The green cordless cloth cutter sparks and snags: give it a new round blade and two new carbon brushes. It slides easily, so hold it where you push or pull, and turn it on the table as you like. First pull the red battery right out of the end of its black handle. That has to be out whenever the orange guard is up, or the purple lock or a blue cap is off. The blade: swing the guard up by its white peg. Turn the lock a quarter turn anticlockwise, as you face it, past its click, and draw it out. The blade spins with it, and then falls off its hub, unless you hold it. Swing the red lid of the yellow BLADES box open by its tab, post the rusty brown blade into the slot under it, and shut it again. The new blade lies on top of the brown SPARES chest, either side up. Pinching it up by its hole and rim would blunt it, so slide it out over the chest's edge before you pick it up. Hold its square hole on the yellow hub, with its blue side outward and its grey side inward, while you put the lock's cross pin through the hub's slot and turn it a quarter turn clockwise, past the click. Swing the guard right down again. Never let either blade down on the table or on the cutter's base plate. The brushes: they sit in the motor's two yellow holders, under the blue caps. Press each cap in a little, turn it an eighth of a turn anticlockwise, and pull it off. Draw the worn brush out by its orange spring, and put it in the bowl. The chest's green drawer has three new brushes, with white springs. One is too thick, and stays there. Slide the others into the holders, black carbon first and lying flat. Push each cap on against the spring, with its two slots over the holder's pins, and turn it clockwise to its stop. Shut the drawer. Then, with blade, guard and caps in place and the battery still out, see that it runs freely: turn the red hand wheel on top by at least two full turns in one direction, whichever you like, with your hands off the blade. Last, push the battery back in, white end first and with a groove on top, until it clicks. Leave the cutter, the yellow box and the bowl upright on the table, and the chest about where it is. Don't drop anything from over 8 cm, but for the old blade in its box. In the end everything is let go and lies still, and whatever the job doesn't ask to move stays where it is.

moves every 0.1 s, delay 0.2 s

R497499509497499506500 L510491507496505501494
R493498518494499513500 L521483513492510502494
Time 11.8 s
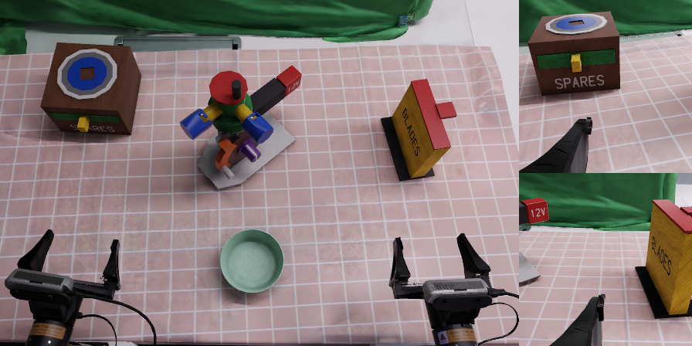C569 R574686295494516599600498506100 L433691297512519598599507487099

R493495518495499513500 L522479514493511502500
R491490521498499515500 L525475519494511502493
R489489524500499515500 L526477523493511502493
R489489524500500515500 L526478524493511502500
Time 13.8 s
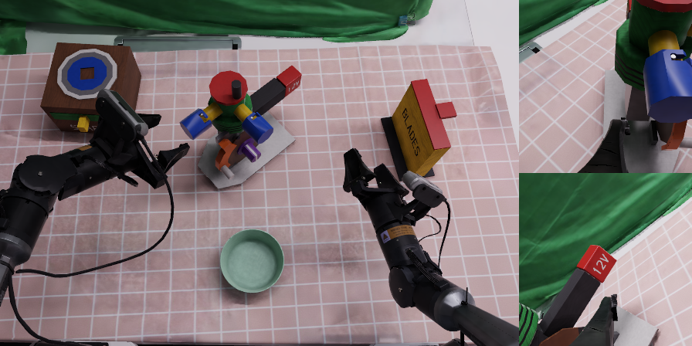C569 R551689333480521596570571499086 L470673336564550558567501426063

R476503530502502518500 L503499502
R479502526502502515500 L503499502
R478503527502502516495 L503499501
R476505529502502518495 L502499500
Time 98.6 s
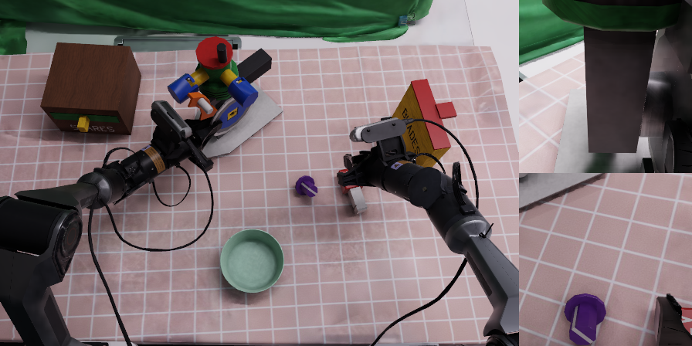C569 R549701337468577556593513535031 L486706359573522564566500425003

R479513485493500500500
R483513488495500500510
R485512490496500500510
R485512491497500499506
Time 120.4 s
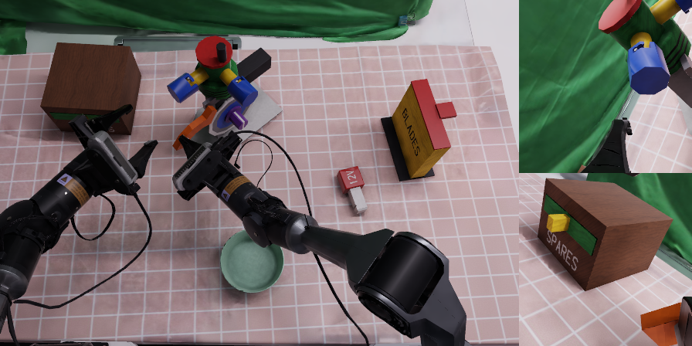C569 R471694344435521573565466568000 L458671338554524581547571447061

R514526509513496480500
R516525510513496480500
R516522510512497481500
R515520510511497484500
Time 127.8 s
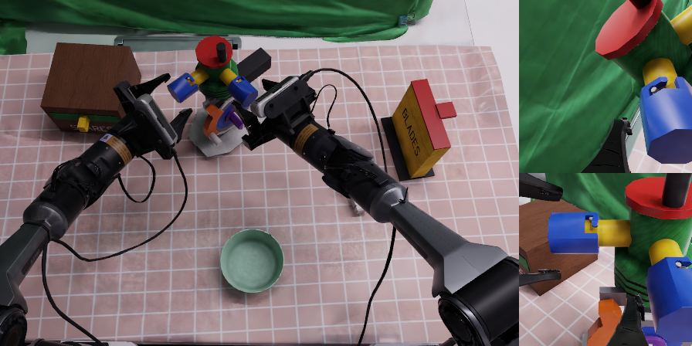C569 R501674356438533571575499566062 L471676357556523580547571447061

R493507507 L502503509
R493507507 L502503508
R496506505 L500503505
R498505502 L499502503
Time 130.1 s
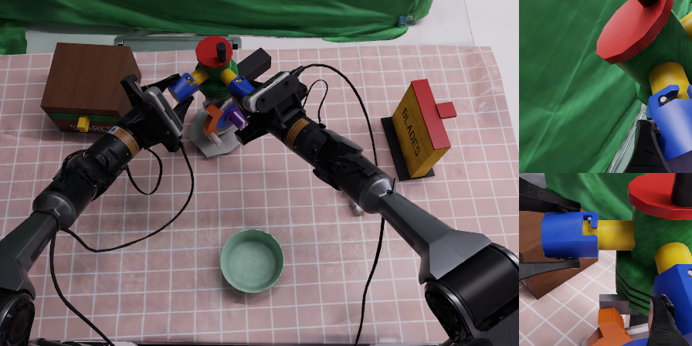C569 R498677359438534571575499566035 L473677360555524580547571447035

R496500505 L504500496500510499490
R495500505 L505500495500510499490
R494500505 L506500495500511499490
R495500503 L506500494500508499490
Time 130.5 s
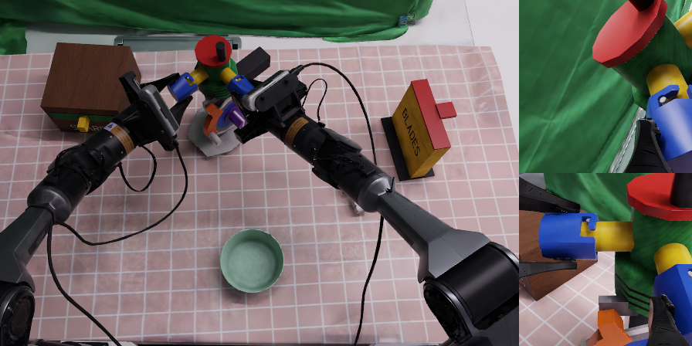C569 R498676359438533571575499566035 L472677361560524577543571444035

R496500502 L507500494500506500490
R497500501505500495490 L507500494500505500490
R498499501511500489490 L507500494500504499490
R499499501515500484490 L507500494500504499490
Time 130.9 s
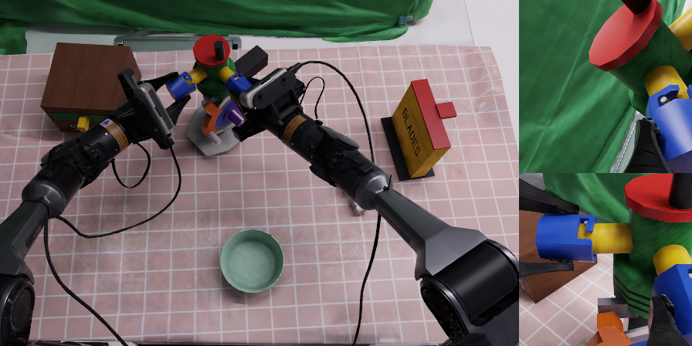C569 R497676360438533571575498566035 L472677361563524574541571442035

R500499502516501483490 L507500494501504499490
R500500501516501482490 L507500494501504499490
R500501501517501482490 L507500494500503499490
R500501501517501482490 L507500494
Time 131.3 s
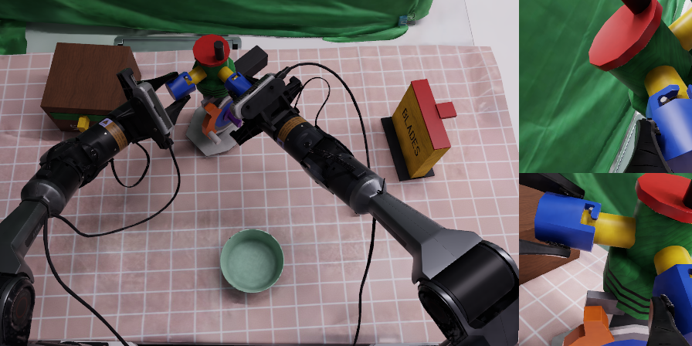C569 R497676360443533576573477564035 L472677361564524574541570442035

R501501501517501482490 L507500494
R500500501518502482490 L506500495
R500500501518502482490 L506500495
R500500501518502481490 L506500495
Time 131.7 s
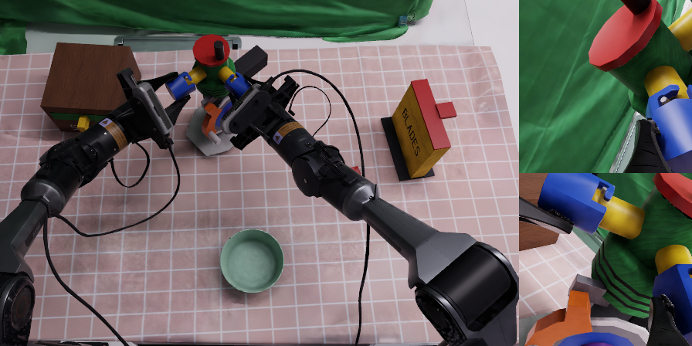C569 R497676360449530581565452559035 L472677361564524573541570442035

R500500501517501481490 L506500495
R500500501512501487490 L506500495
R500500501507501493490 L506500495
R502500497503500498490 L506500495
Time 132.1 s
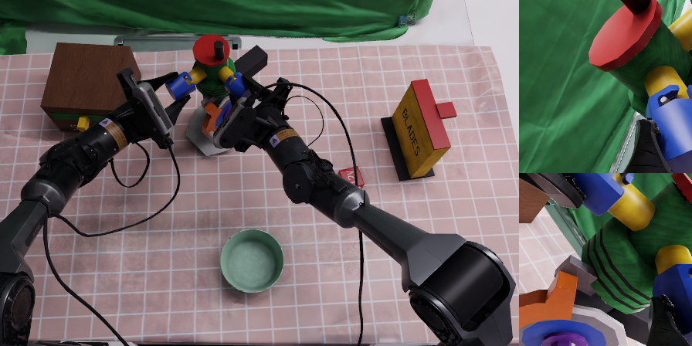C569 R497676361455525586553430548035 L472677361564524573541570442035

R505500495 L506500495
R505500495 L507500495
R506500494 L506500496
R507500494 L505500497
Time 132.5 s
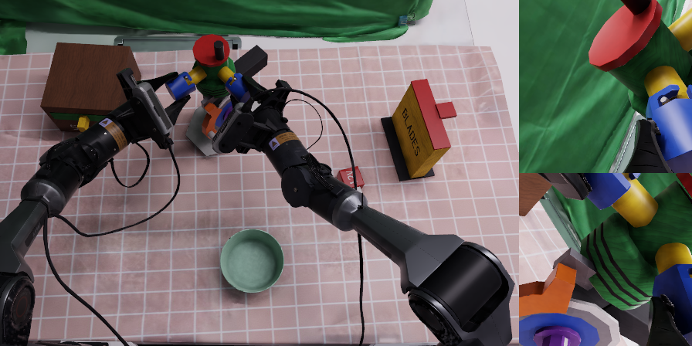C569 R497676360456523587551427546035 L472677361564524573541570442035

R508500493 L504500498
R506500495 L503500499
R505500497 L501500501
R504500498
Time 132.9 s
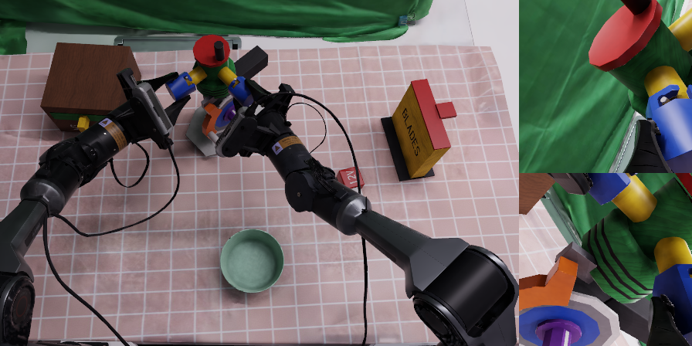C569 R499676358456523587551427545035 L472677361564524573541570442035

R504500498
R504500498
R504500498
R503500498
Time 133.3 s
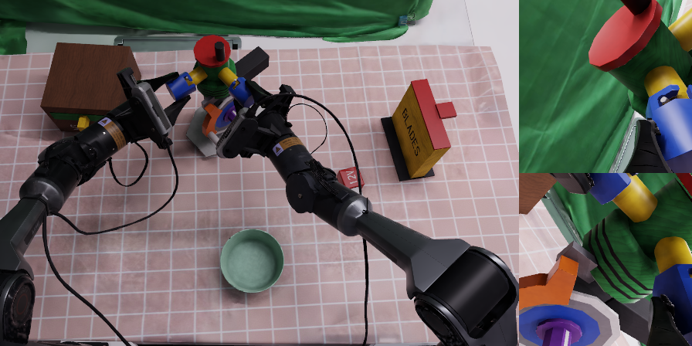C569 R499676358456523587551427545035 L472677361565523572540570441035

R502500499
hold
hold
hold
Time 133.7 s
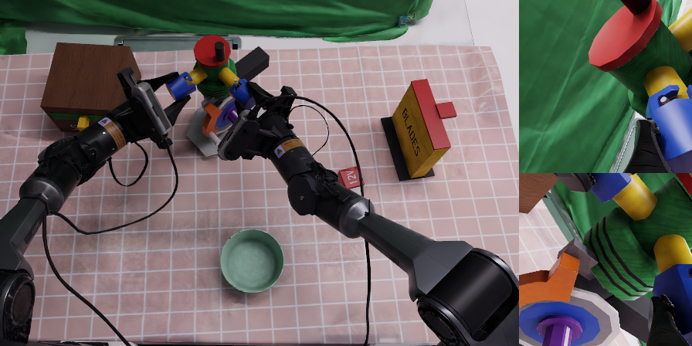C569 R499676357455523587550427545035 L472677361566523572540570441035

R509500492 L501499500501500500524
R517501483 L501500500500500500524
R526505477499502502490 L501500500500500501520
R531508476498504505490 L493500503500497502500
R523506485499504505490 L490500505500496501500
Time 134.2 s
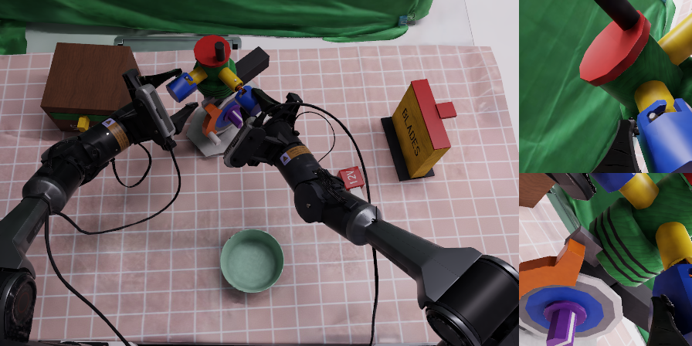C569 R502677353455524586550427546035 L475677360568522569538570440056

R515510497497506508490 L480498494499495501500
R510514507495507510490 L471495483499495501500
R509517510495508511490 L469494477499495500500
R511527513492510513490 L472501482495490498500
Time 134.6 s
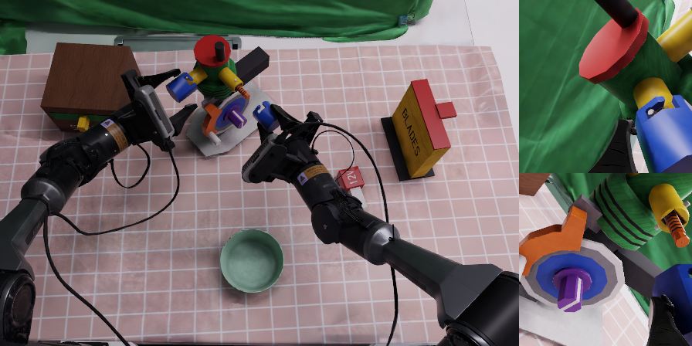C569 R509680348458523588557431545035 L472676359567523570538570440057

R512532514491511515490 L476507489492485495500
R515535516490513518490 L476514496489480494500
R516535516490514519490 L475517501488478494500
R516535517490514519490 L476518502487478494496
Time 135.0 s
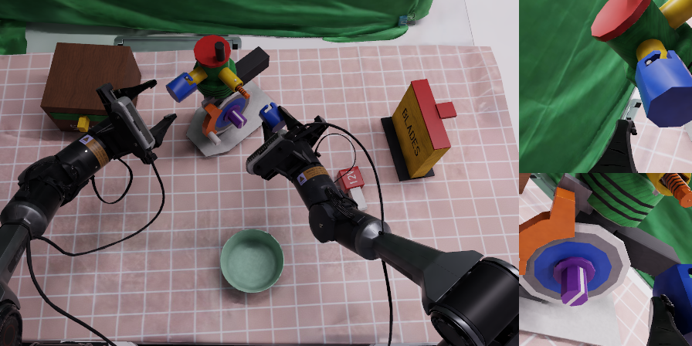C569 R512687352464525590570444544035 L464677354559526576546567442057

R516534517491514519490 L476519501487478495500
R516535516491513519490 L476518500487478495500
R515534516492514520490 L476517500487478495500
R515533517492514520490 L476516499486479495500
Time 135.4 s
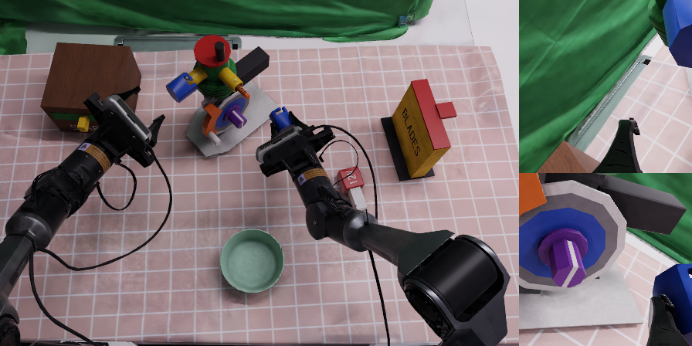C569 R517699356472528592586464537035 L456682355542534584563556446054

R514532517492514520490 L476516498486479495500
R513533517493513518490 L475514498485480494495
R512536516494512517490 L475511498485480494495
R508535512497508512490 L474510497485481493495
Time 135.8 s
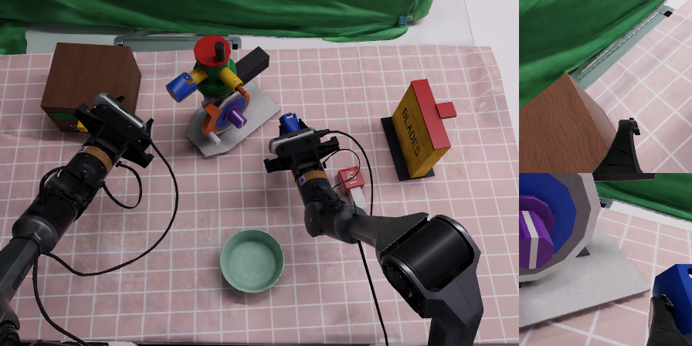C569 R522711360480533592596486526035 L449689355523546586577545455053

R505533508499505507490 L473511496484481492500
R501519506501502503490 L471513495483482492500
R499507505 L470514495482483492500
R499499505 L468516496482484491500
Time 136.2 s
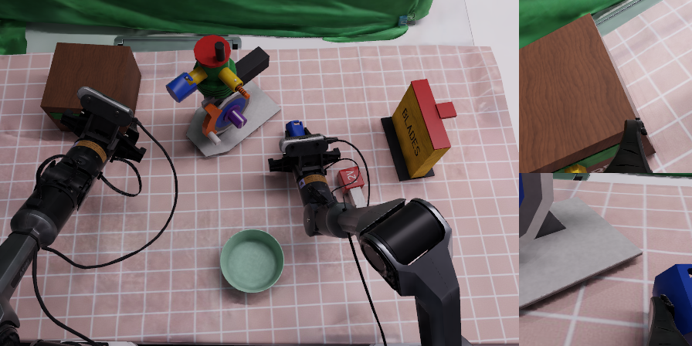C569 R525723362484535592599499517035 L441692355509559581588532467047

R499499504 L467517496482484491500
R499499504 L468516498483486491494
R499500504 L472514499485488491494
R500500503 L476512499487491492500
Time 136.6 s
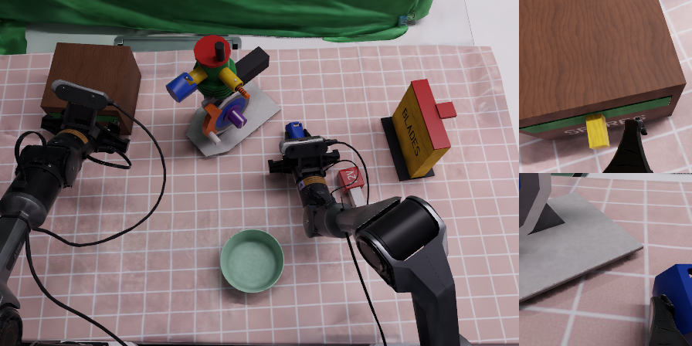C569 R525724362484535592599500517035 L431696354501573569596519479046

R500500502 L486508499491495495500
L488507499493496496500
L489506499494496496500
L488506499494496496500
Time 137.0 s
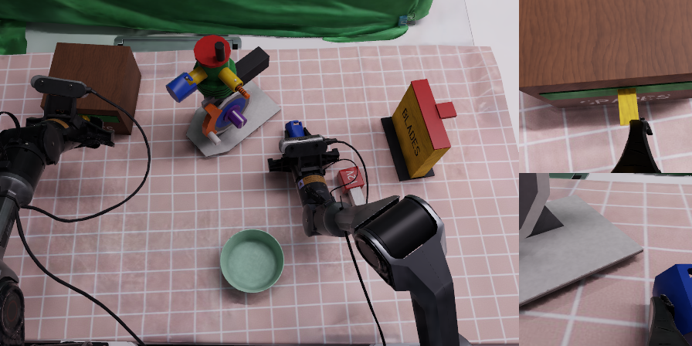C569 R525724363484534593599500517035 L424699355500581559599509487042

L489506499495497496500
L490505499495497496500
L490505499495497496500
L491505499495497497500
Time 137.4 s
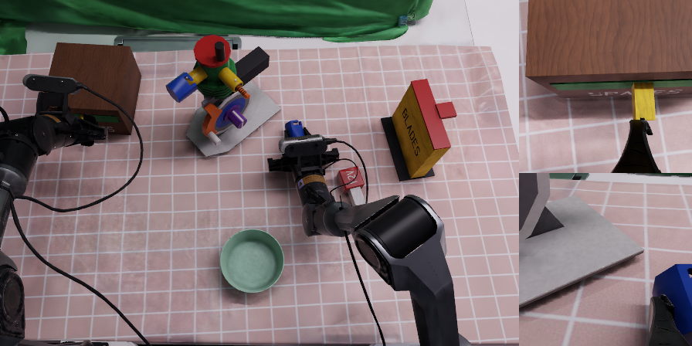C569 R525724363484534593599500517035 L421701355501584555600504491042

L493504499496498497500
L495503499497499498500
L497502499
L498501498
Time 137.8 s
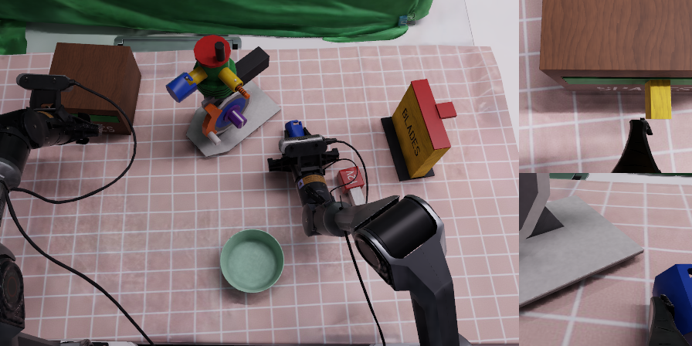C569 R525724363484534593599500517035 L418702355502586551600501494042

L498500498
L498500498
hold
hold
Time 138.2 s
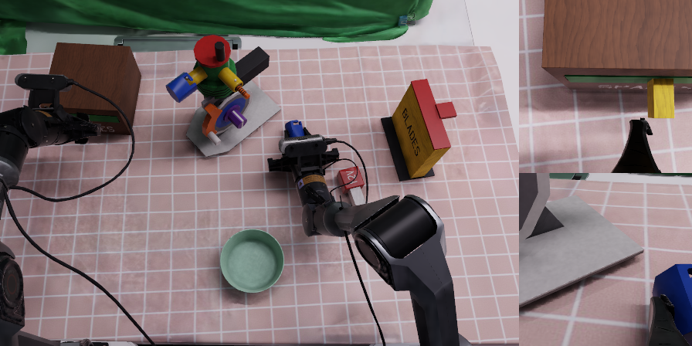C569 R525724363484534593599500517035 L418702355503586551600500494042

hold
hold
R500499500500500500526 L500509507
R500500500500500500526 L500519513
R500500500500500500522 L500526518
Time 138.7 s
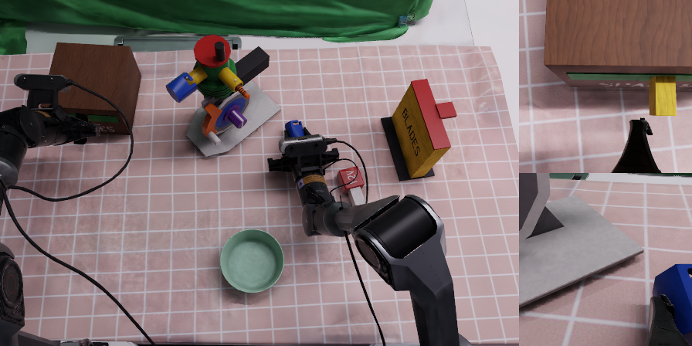C569 R525724363484534593599500517036 L418703355503587550600500494042

L501527520
R502495486 L501517515
R503490472499499500500 L502507510503500501500
R505488466 L502500506503501501500
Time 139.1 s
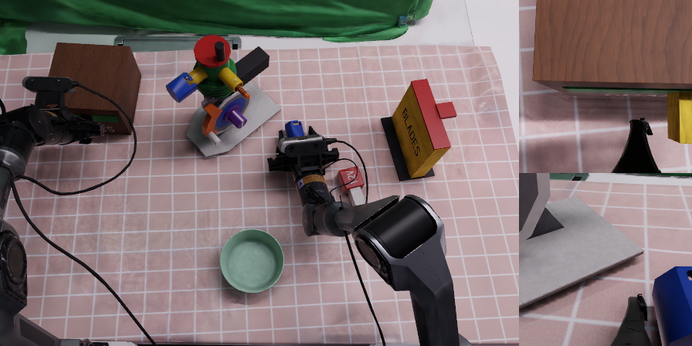C569 R525724363484533593599500517059 L417711359503588548600499495042

R499480466499493501495 L503498504
R496473470499489502495 L503499503
R493473474499487502500 L503499503
R488472484498485501495 L502499502
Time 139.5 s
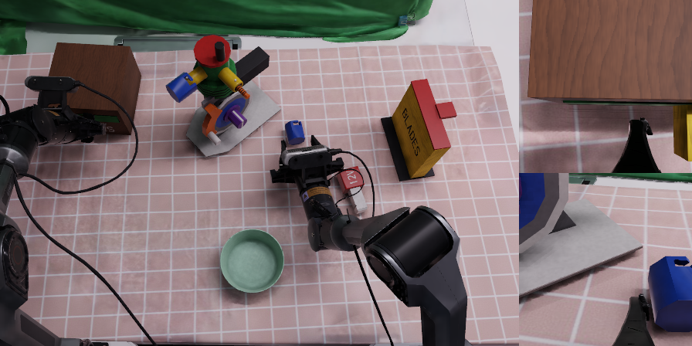C569 R525718354480533592598500521057 L417712360503587549600500495042

R486471491498484500495
R485472495498485500500
R485469499498485500494 L500500500500500500460
R484465503499486499494 L500501499500500500460
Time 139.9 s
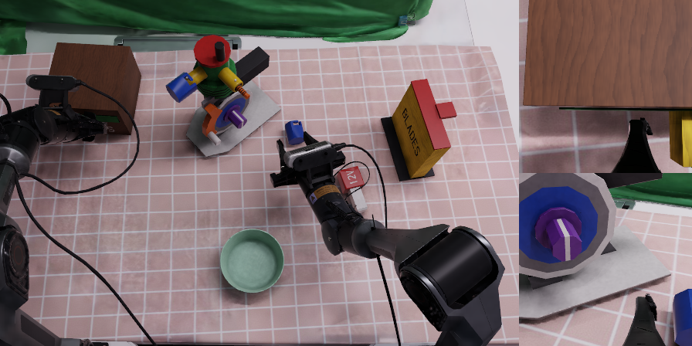C569 R521707350465531588593503537051 L417712361503586551600500494042

R485462504500486499500 L500501499500500500474
R484461501500487498494 L500501499500500500487
R483462497500487498494 L500501499500500500487
R483462495500488498500 L500501499500500500487
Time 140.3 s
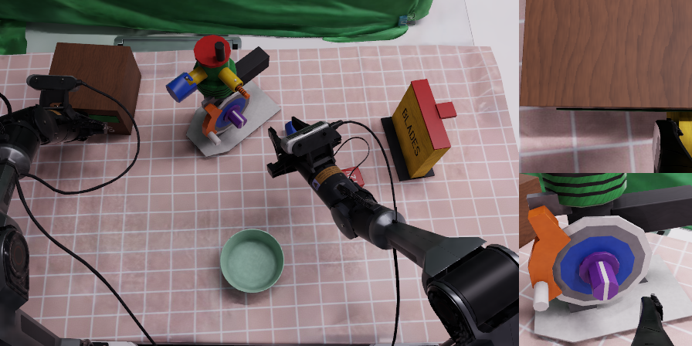C569 R515694352450530581586503551044 L417712361503586551600500494014

R482463494501489498495 L499501491
R482463494502491498495 L498501482
R482462494502492498500 L497501475
R488475496501495498500 L498502469
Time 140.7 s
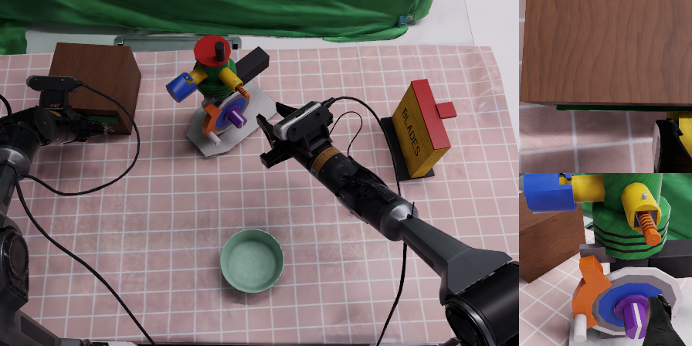C569 R509681351439529574578502563036 L417712360503586551600500494014

R494488497500497499500 L498502464
R499498497 L498502461
L498502460498500500490
L498502460
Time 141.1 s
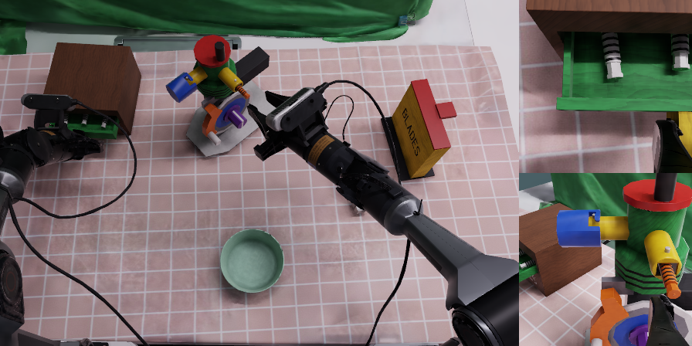C569 R505673351435528571574500568035 L417712350503586551600500494014

L498502460
L499502472
L500501484
L500501493
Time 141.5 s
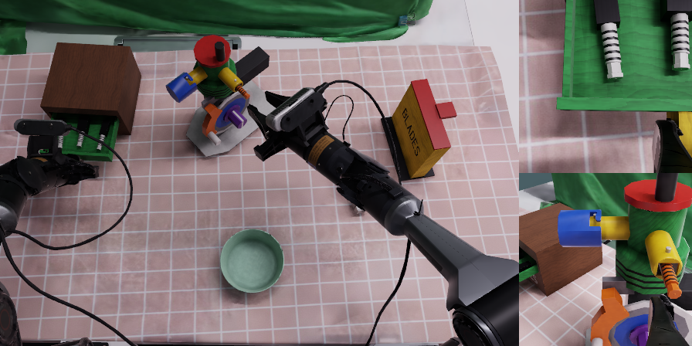C569 R505673351435528571574500568035 L416712338503586551600500495014

L500501495
L500501495499500500521
L500501495499500500521
L500501496499500500516
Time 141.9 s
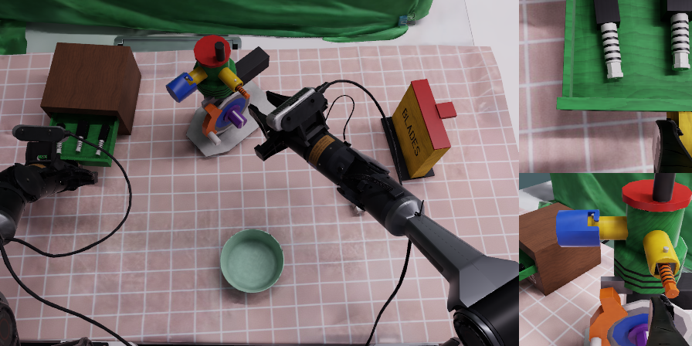C569 R505673351436528571574499567035 L416712336503586551600500495016

hold
hold
hold
hold
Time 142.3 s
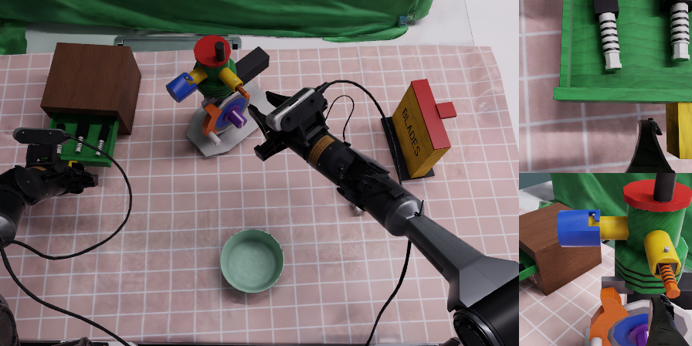C569 R505673351435528571574499567035 L416713335503586551600500494033

hold
hold
L503485503499500500500
L506472505
L507464507498500500500
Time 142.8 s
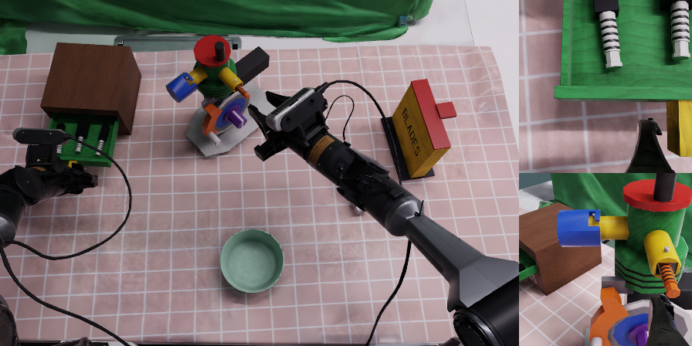C569 R505673351435528571574499567035 L416712335503587550600500494033

L507474505
L511483507497500499500
L514489509496500499500
L515490511496500499500
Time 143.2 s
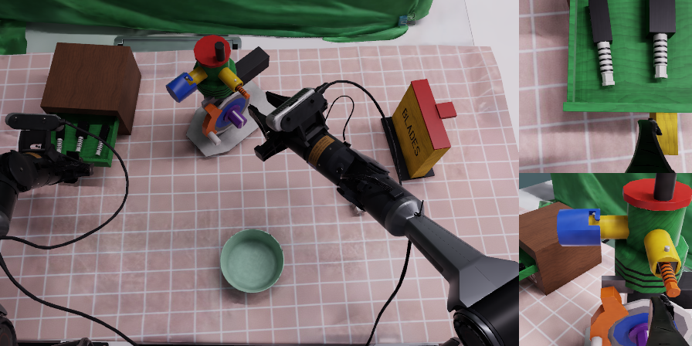C569 R505673351435528571574500567035 L417703336502587549600501494033

L514494510495500500500
L512498509496500500500
L510499508496500500500
L509499507497500499500
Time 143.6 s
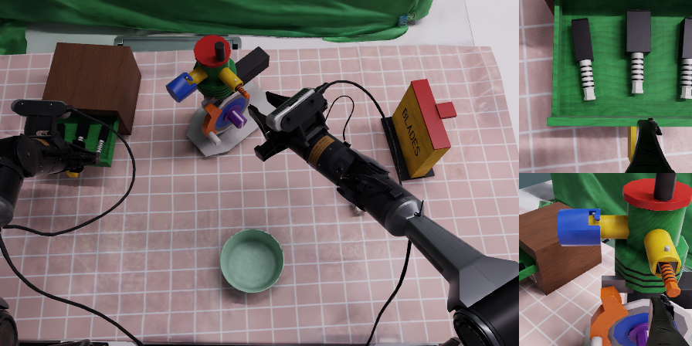C569 R505673351435528571574500567035 L421699339502589545600501494033

L509499507497500499500
L509499506497500499500
L508499506
L506501504
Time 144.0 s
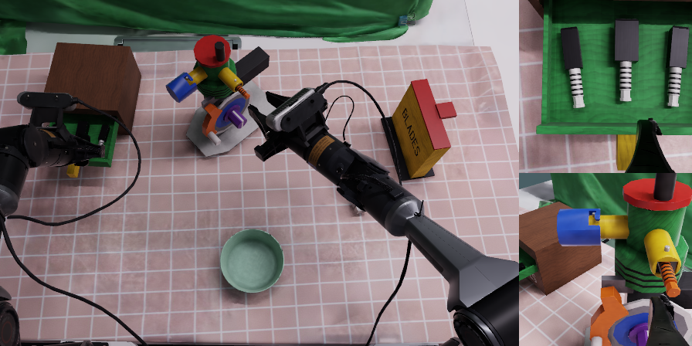C569 R505673351435528571574500567035 L423698341502590543600500494033

L505502503
L504503503
L503503503
L503502503
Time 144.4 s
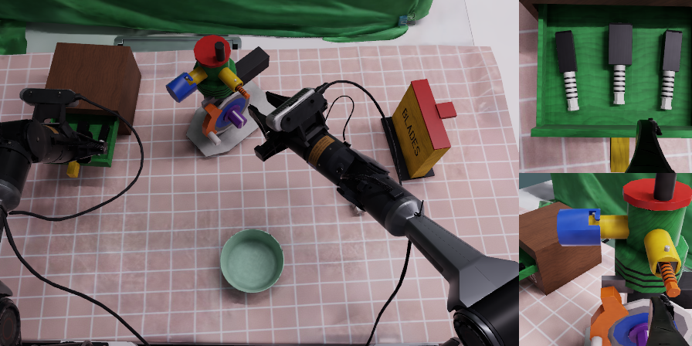C569 R505673351435528571574500567035 L424697342502591542600500494033

L503502503
L503502502
L502501501
hold
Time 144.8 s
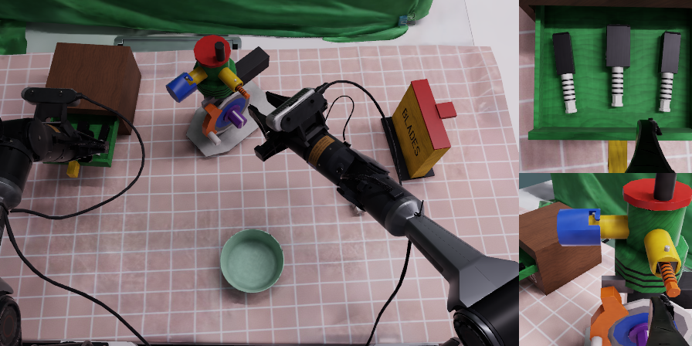C569 R505673351435528571574500567035 L424697342503591541600500494033

hold
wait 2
R492504508 L502507511503503499494
R485507516499501499500 L503514521507506498494
R479509522 L505517519512507499489
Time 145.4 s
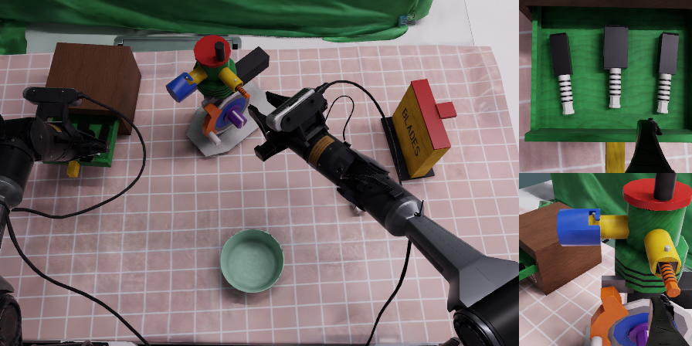C569 R505673351435528571574500567035 L425698342503591541600500494033

R478508526 L506518511516506500492
R485504519 L502512504512503500500
R492501511 L500503502508502500500
R497499506 L499495502505500500500
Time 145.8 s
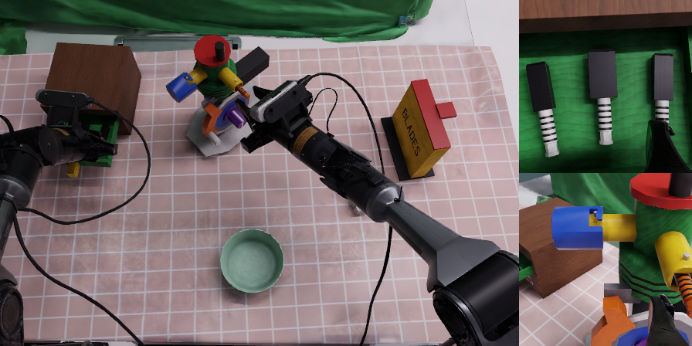C569 R499677356436530571574499567035 L427704347507587549599499487022

R498498505 L498494501504500500500
R499498504 L497496500
R499497504 L497497500
R499498503501500501465 L498497500
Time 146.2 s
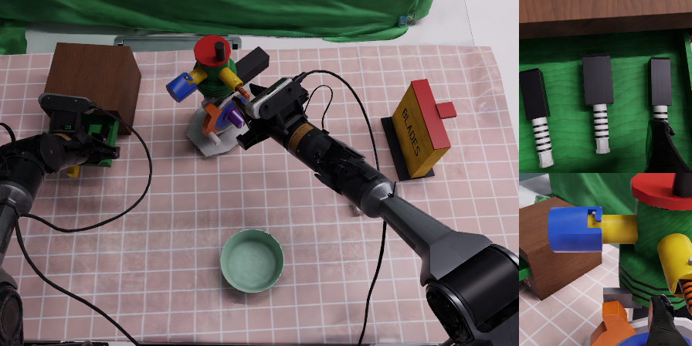C569 R498677357436530571574499567035 L428705347508585553599500485021

R499499502501500501465 L499498500
R500500501501500500480
R500499501500500501493
R500499501500500501493
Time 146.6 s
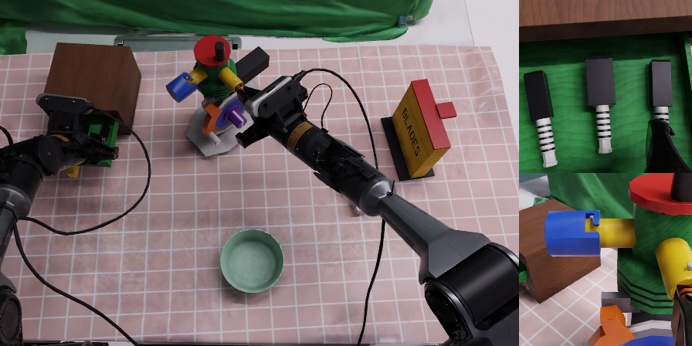C569 R498677358436530571574499567008 L427704347508584554599500485021

R499499500500500501493
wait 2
R507499493
R514500487
R512500487
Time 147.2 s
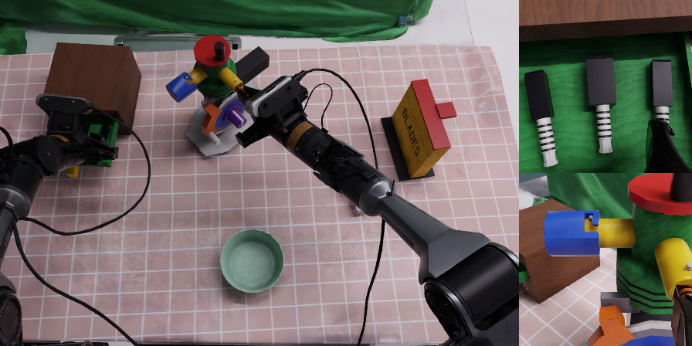C569 R498677358436530571574499567008 L427704347508584554599500485021

R513500485
R514501485
R515501484
R511500488
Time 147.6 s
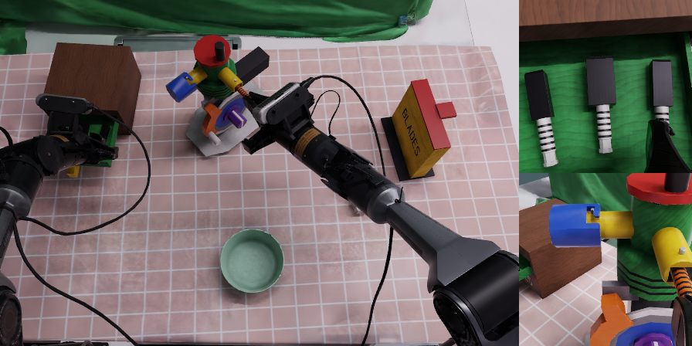C569 R501677355436529571574500567008 L427704347508584554599500485021

R509500489
R509500490
R509500490
R509500490
